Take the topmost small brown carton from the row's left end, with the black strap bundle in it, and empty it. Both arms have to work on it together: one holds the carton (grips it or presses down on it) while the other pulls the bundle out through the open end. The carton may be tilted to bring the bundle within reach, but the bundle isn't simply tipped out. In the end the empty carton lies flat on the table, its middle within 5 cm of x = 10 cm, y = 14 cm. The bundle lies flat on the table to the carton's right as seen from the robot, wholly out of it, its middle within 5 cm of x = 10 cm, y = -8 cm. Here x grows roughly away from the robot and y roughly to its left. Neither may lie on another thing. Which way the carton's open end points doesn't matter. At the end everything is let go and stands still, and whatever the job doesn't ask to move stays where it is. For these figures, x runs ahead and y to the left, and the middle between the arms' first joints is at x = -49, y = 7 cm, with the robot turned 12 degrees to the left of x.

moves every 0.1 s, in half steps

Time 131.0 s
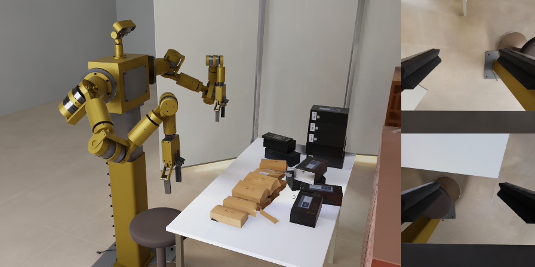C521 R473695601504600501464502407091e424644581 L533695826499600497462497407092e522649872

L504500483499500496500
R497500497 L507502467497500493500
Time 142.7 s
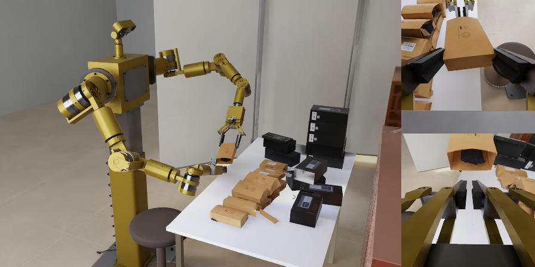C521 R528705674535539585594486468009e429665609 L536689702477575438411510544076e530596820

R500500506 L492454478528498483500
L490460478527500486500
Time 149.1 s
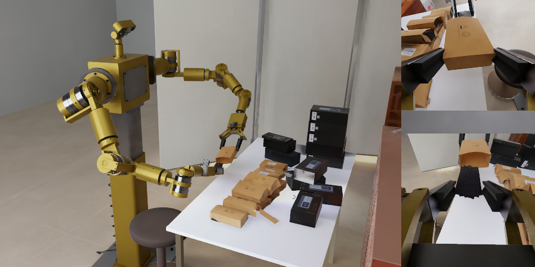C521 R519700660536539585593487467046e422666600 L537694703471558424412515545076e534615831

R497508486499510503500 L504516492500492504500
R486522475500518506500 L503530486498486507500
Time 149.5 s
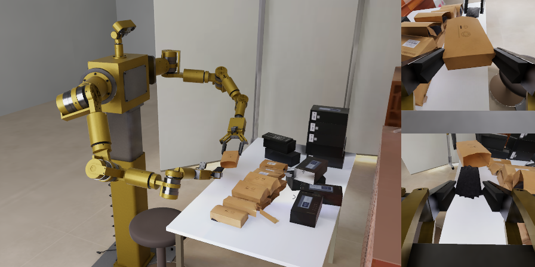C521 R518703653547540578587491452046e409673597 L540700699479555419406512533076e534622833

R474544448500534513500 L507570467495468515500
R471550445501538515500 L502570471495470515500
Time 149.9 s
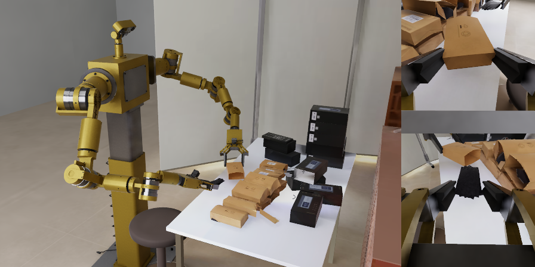C521 R515710642563544564572499430046e390679597 L543712694492551414401505513076e530635834

R470548454500534513500 L493546486498488507500
R477542468501524508500 L495532493500494504500
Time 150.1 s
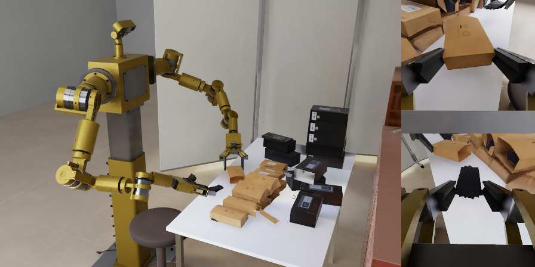C521 R512715636570548554560502420046e381682598 L543717692495550414400503507076e527641833

R482536481500516506500 L493522498
R491526488501510504500 L498512501
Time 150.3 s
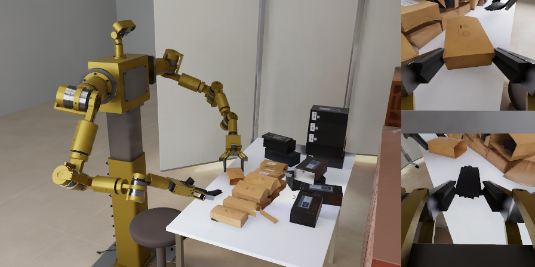C521 R511718634571549550556503417046e378682599 L543719692495550413400503507076e527642833

R495520498 L498508501
R499514498 L498504501
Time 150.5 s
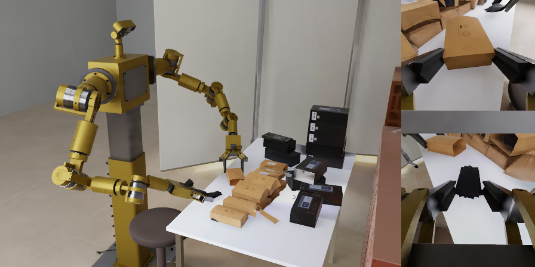C521 R510720633572549550556503417046e377683601 L543720692495550413400502507076e526643833

R500510500
R501504502
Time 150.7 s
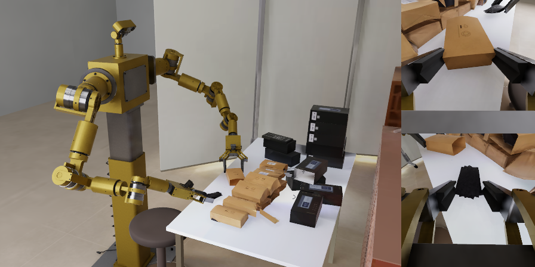C521 R510721633572549550555503417046e377683601 L543720692495550413400502507076e526643833

hold
hold
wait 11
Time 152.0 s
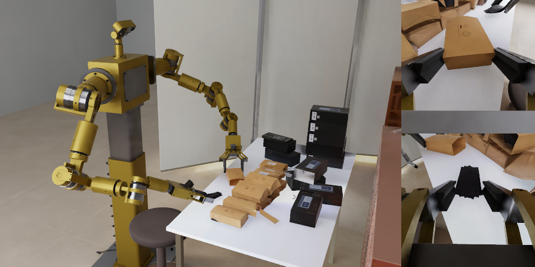C521 R511721633572549550555503417046e377683601 L543720692495550413400503507076e526643833

R497498497500500500516 L501496504500500500514
R493492494500500500516 L501492508
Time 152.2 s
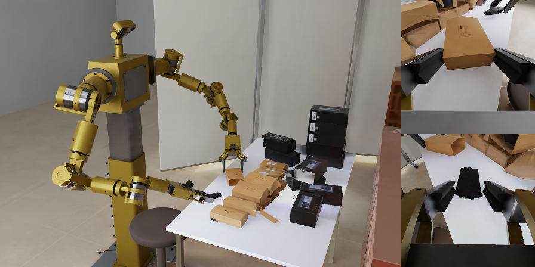C521 R510721633572548550556503417050e377683601 L542719692495550413400502507078e526643833

R484484491500500500523 L501482515500500500512
R480476486500500500514 L505474524
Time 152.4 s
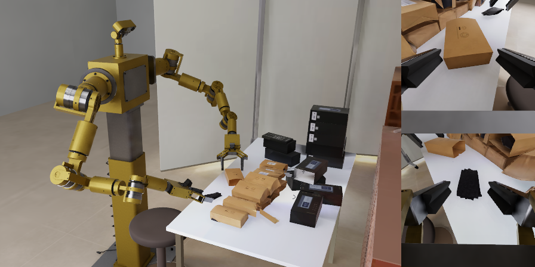C521 R508718632572548550555504417068e375683599 L541718694494550413400502508089e528641836

R471466479498500501508 L507460536
R462456473 L509450546
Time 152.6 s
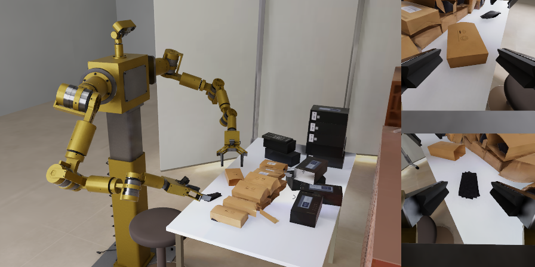C521 R505714630572548550555504417072e372681597 L541713698494550413400502508089e530638841

R457450471 L512440549
R457446471 L513436551
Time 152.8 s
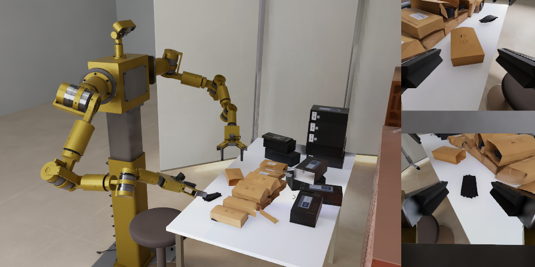C521 R502709628572548550555504417072e369679594 L541709702494550414400502508089e531635845

R462448472 L513438546
R467452474 L513442540
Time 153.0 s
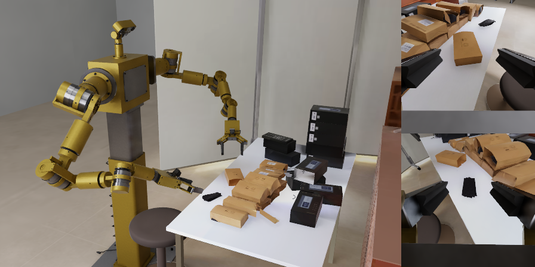C521 R498703625572548550555504417072e366677591 L542703707494550414400502508089e533629851

R477468483 L510456528
R485482488 L509472518
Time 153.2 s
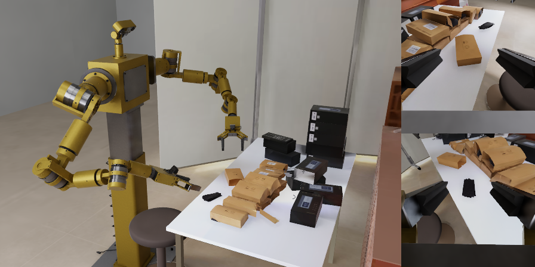C521 R495699623572549550555503417072e365676589 L543698710494550413400502508089e534625854

R493492494 L503488509
L503494501
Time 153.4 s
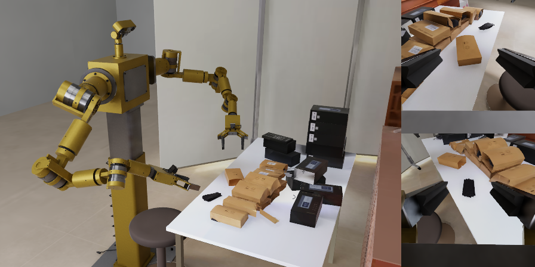C521 R494698622572549550555503417072e364675589 L543697711494550413400502508089e534624856

hold
hold
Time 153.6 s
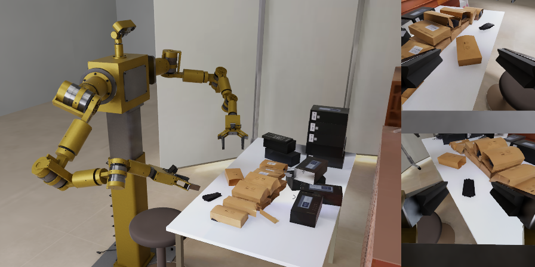C521 R494698622572549550555503417072e364675588 L543696711494550413400502508089e534624856

hold
hold
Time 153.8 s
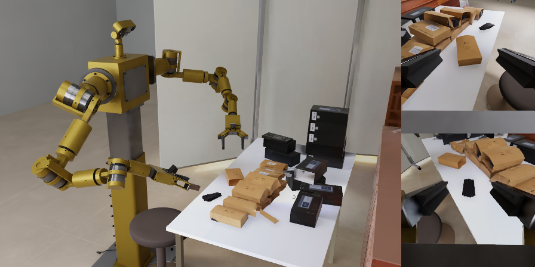C521 R494698622572549550555503417072e364675588 L543696711494550413400502508089e534624856

hold
hold
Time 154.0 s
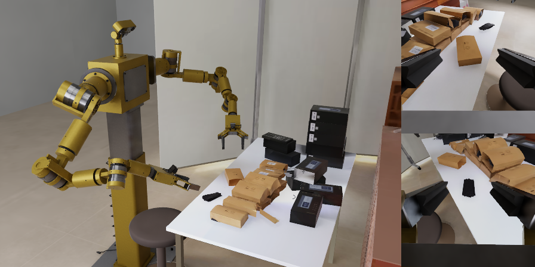C521 R494698622572549550555503417072e364675588 L543696711494550413400502508089e534624856

hold
hold
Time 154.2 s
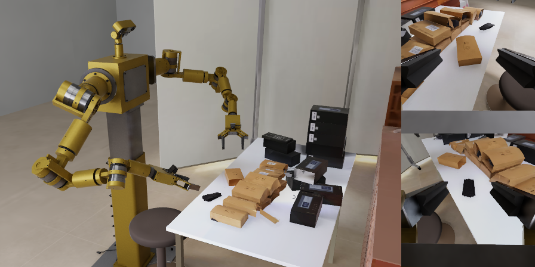C521 R494698622572549550555503417072e364675588 L543696711494550413400502508089e534624856

hold
hold
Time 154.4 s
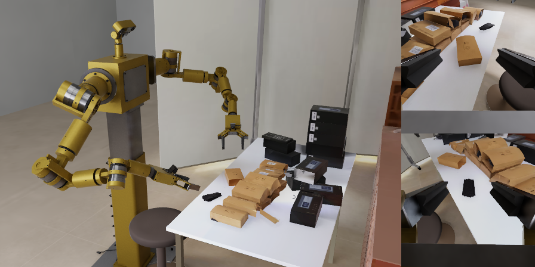C521 R494698622572549550555503417072e364675588 L543696711495550413400502508089e534624856

hold
hold
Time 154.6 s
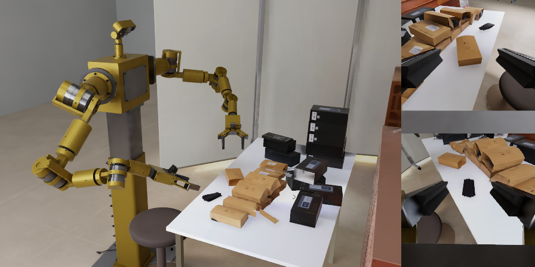C521 R494698622572549550555503417072e364675588 L543696711495550413400502508089e534624856

done
